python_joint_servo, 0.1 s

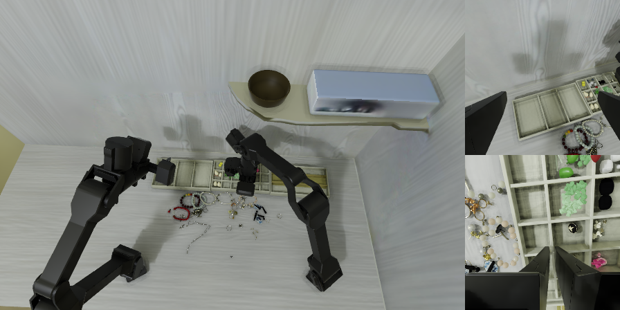R joints -10 124 100 -68 0 -45, 328 -65 54, -2 -2 -100, 99 -13 -1, 5. L joints 42 57 68 -49 0 1, 281 226 295, 75 -23 -62, -30 -95 -1, 86. Camera -91 -5 986, 49 0 -87, 4 -100 2
right.servo_j([-0.176, 2.159, 1.753, -1.189, 0.004, -0.794])
right.gripper.move(0.005)
left.servo_j([0.738, 0.989, 1.187, -0.860, -0.007, 0.017])
left.gripper.move(0.086)

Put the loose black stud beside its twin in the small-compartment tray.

right.servo_j([-0.129, 2.099, 1.652, -1.148, 0.000, -0.621])
right.gripper.move(0.011)
